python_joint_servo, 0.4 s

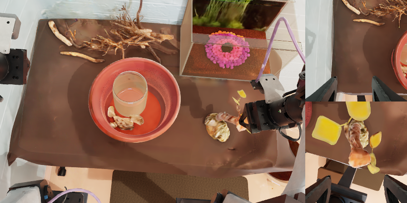R joints -23 79 73 -83 -13 -36, 223 -284 210, 11 20 -97, 23 -96 -17, 60. L joints 12 71 83 -73 7 10, 278 270 304, 50 -1 -86, 0 -100 1, 39. Camera -3 2 870, 36 -5 -93, 5 -100 7
right.servo_j([-0.408, 1.380, 1.280, -1.443, -0.233, -0.632])
right.gripper.move(0.060)
left.servo_j([0.214, 1.236, 1.449, -1.268, 0.114, 0.183])
left.gripper.move(0.039)

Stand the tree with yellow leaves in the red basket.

right.servo_j([-0.432, 1.400, 1.235, -1.401, -0.259, -0.675])
left.gripper.move(0.040)
